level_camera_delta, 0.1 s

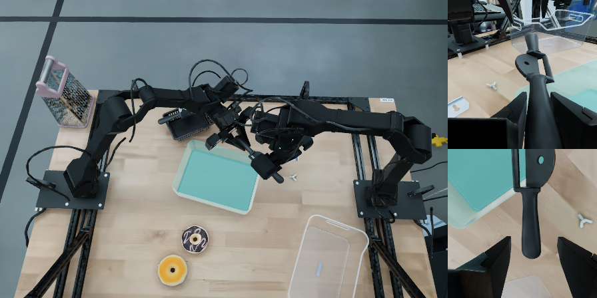R 158 874 341, -10 99 -13, 77 15 62, 37. L 72 923 426, 64 23 -73, -75 2 -66, 18. Camera 1029, 1 91 41, 100 -1 0

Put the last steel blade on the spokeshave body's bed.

R515496522496547494507 L500500500489501513482
